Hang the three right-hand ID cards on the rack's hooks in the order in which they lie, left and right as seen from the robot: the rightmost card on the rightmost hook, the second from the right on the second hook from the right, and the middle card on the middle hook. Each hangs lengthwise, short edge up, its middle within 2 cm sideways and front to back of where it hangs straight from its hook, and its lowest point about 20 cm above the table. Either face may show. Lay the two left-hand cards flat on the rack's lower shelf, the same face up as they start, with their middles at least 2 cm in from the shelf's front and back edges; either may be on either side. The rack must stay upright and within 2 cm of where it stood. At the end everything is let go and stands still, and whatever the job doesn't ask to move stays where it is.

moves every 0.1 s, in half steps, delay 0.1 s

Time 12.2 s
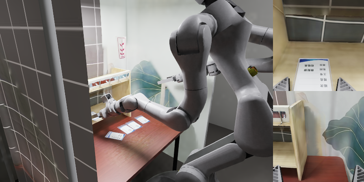C520 R547587549426539555560501580119e662531438 L433636514434550556565501576077e539581398

hold
hold
hold
hold
hold
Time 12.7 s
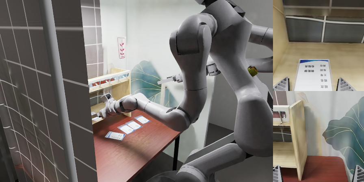C520 R547587549426539555560501580119e662531438 L433636514434550556565501576078e539581398

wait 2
L514494488
L530488476
L550494460500496498500
L561500454500494498500
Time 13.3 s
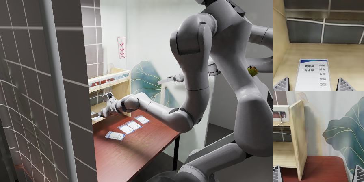C520 R547587549426539555560501580119e662531438 L437634512434549556565500576078e542580395

L558504457498494500500
L556508459498490500500
L560514460498486500500
L557516463498488500500
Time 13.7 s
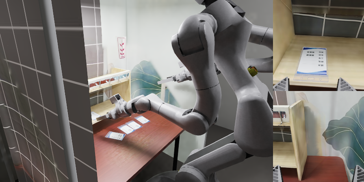C520 R547587549426539555560501580119e662531438 L448634504431549552560500580078e554579390

L557526467500486500500e547488484
L559534470500482500500e542488491
L558540476498482498500
L553544481498482498496
